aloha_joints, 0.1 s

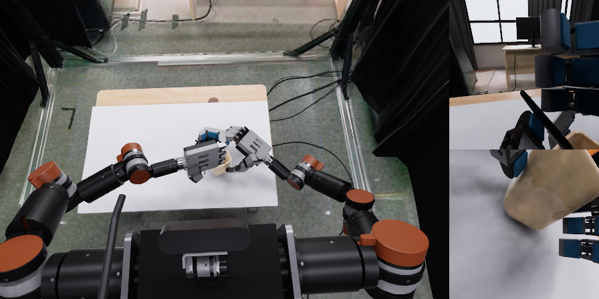R joints 137 -82 -2 43 -121 -48 32, 429 -57 81, -20 56 -80, -96 -29 4, 68, tips -99 -51 144, -125 -148 145, -89 -152 141, -57 -160 136. L joints -139 -83 -23 83 -65 -21 -90, 462 26 206, 89 27 -37, 39 -86 33, 0, tips -99 75 129, -83 89 116, -48 86 87, -24 102 77. Camera -31 -31 1306, 38 -2 -92, -5 -100 0
[-2.425, -1.456, -0.408, 1.456, -1.143, -0.375, -1.578, 0.00, -0.099, 0.075, 0.129, -0.083, 0.089, 0.116, -0.048, 0.086, 0.087, -0.024, 0.102, 0.077, 2.396, -1.423, -0.040, 0.748, -2.117, -0.837, 0.562, 0.48, -0.099, -0.051, 0.144, -0.125, -0.148, 0.145, -0.089, -0.152, 0.141, -0.057, -0.160, 0.136]

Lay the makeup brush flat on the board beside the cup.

[-2.486, -1.428, -0.473, 1.550, -1.087, -0.482, -1.698, 0.00, -0.099, 0.075, 0.129, -0.083, 0.090, 0.116, -0.048, 0.086, 0.087, -0.024, 0.102, 0.077, 2.396, -1.423, -0.040, 0.748, -2.117, -0.837, 0.562, 0.47, -0.100, -0.051, 0.144, -0.125, -0.148, 0.145, -0.089, -0.152, 0.141, -0.057, -0.160, 0.136]
